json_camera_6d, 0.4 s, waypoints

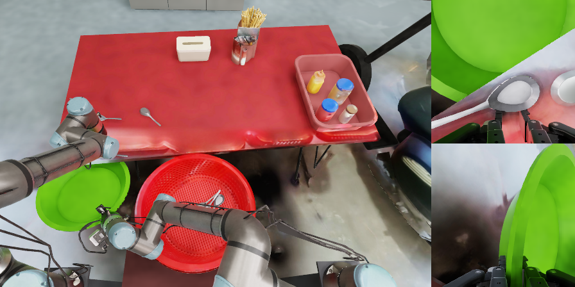R -456 293 1087, -53 -1 85, -48 -82 -32, 18. L -491 22 1187, -3 50 87, -90 -40 19, 25. Camera 1078, 3 -49 -87
{"right": {"position": [-0.456, 0.293, 1.087], "rotation": [-0.693, 0.579, -0.430, -0.485, -0.815, -0.317], "gripper": 0.018}, "left": {"position": [-0.491, 0.022, 1.187], "rotation": [-0.438, 0.773, -0.459, -0.898, -0.395, 0.191], "gripper": 0.025}}

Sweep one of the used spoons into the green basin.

{"right": {"position": [-0.456, 0.293, 1.087], "rotation": [-0.693, 0.579, -0.430, -0.485, -0.815, -0.317], "gripper": 0.000}, "left": {"position": [-0.504, 0.050, 1.170], "rotation": [-0.618, 0.675, -0.403, -0.786, -0.553, 0.278], "gripper": 0.026}}
